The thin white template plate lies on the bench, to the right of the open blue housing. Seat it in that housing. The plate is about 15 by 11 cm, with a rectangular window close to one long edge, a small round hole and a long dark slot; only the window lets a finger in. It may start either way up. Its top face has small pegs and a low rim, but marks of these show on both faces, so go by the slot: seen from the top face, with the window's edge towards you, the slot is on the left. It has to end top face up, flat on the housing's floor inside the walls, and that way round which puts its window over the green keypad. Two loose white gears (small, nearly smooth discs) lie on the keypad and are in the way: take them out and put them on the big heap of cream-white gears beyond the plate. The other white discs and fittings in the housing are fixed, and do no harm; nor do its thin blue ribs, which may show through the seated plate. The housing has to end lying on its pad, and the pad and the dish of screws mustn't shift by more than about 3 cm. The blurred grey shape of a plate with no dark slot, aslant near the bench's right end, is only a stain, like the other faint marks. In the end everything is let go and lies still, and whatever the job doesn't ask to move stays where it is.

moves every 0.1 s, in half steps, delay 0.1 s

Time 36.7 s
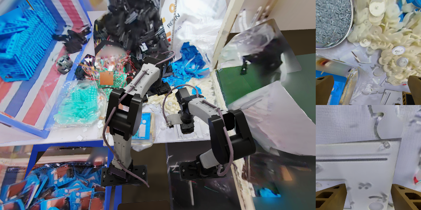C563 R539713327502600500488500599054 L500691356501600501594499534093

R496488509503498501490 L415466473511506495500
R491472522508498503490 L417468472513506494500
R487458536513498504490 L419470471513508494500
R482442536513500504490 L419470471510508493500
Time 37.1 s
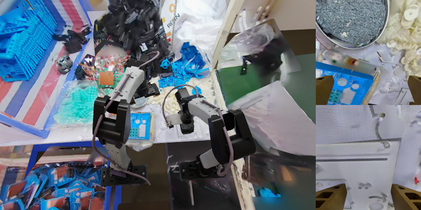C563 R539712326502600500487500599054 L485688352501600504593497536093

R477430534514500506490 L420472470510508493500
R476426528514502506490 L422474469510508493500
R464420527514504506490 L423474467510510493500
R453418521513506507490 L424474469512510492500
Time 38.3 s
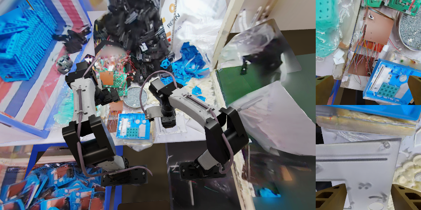C563 R514694328501600501488499599054 L442680340507599511592489538093

R435480512505512506490 L459472489514512497500
R425478515505512506490 L453468490516510496500
R409482514504510504490 L437466487516508496500
R435482512504510504490 L459474494514508497500
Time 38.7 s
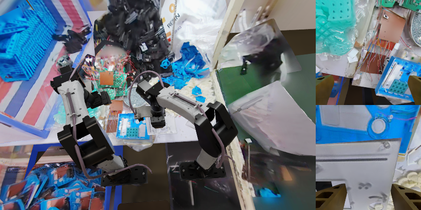C563 R502694328501600501490499600054 L433678336508599514592487537093

R435482512504512504490 L473482500513510498500
R427480514504512504490 L483488502509510496500
R407482515505510506490 L478488500507508496500
R436484514504508504490 L485490501508506498500
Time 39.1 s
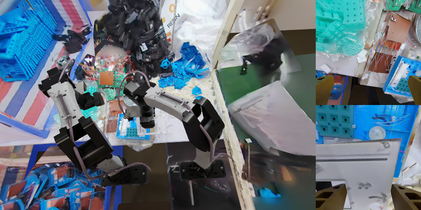C563 R491695328501600500493500600054 L427676334509598516593486535093

R438486515505508506490 L493490504508506498500
R439484517505508506490 L500490504507504496500
R432486516505508506490 L501490506507504496500
R442488513505508506490 L501492506507502496500
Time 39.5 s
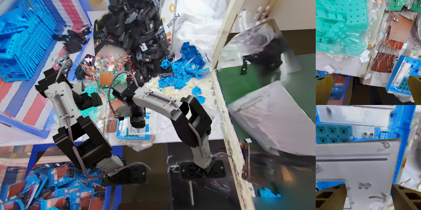C563 R481696328501600500495500600054 L426676334509598516593486533093

R453492514505508506490 L501492506508502498500
R462492514505506506490 L500492504506502499500
R467492514505506506490 L502494504505502497500
R469490513505504506490 L502492504505502497500
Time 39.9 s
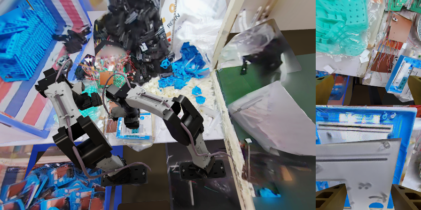C563 R476698328501600500498500600054 L426675334510598516593485533093

R470490515505504506490 L500492504505502497500
R472488516505504506490 L500492504506502499500
R474490515506504508490 L500492504506502499500
R476492514506502508490 L500492504506502499500
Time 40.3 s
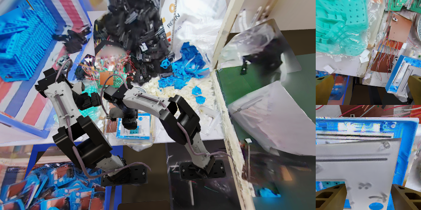C563 R473700328502600500499500600054 L426675334510598516593485533093

R477492516506502508490 L500494504505502497500
R482492513505502506490 L500494504505502497500
R484490513505502506490 L500494504505502497500
R484486513505502506490 L500494504506502499500
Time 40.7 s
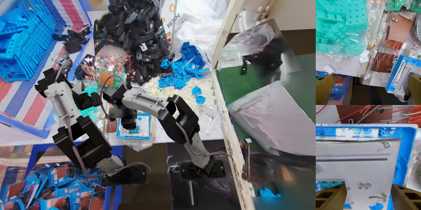C563 R472701328501600500500500600054 L426675334510598517593485533093

R486486512504500504490 L500494504506502499500
R488486513504500504490 L501494502
R487484513504500504490 L501494502
R487484513505500506490 L501494502
